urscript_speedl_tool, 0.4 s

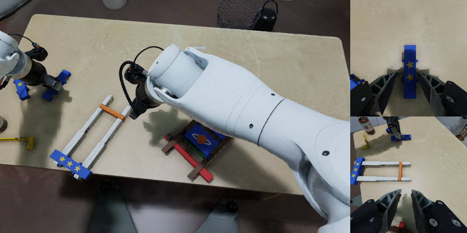R -98 622 324, -44 87 24, 51 2 86, 21. L -409 725 444, 11 97 23, 90 1 -44, 44. Camera 745, 0 91 41, 100 0 0

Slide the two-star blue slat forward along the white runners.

speedl(in_tool([0.000, 0.000, 0.000, 0.00, 0.00, 0.00]), a=5) # right
rq_move(184) # right
speedl(in_tool([-0.001, 0.000, 0.013, 0.01, -0.01, 0.00]), a=5) # left
rq_move(255) # left
